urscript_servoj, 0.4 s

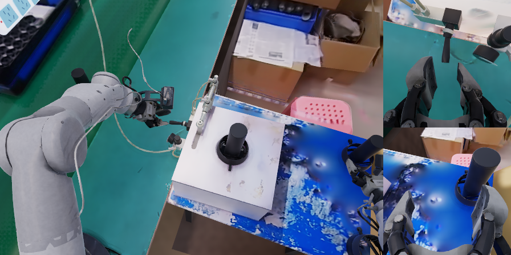R joints 56 -44 -94 -108 33 3 -26, 561 -345 173, 92 22 -34, 23 -97 -1, 85. L joints 149 65 -89 -70 11 -42 40, 549 283 139, 30 -59 -75, -95 -29 -15, 30. Camera 116 56 911, 48 15 -87, 30 -95 0
servoj([0.9823, -0.7606, -1.6450, -1.8874, 0.5801, 0.0463, -0.4509]) # right
rq_move(84) # right
servoj([2.6015, 1.1379, -1.5502, -1.2195, 0.1883, -0.7245, 0.6932]) # left
rq_move(195) # left

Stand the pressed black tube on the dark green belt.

rq_move(83) # right
servoj([2.3663, 1.1421, -1.5125, -1.4711, 0.0445, -0.7179, 0.6045]) # left
rq_move(84) # left
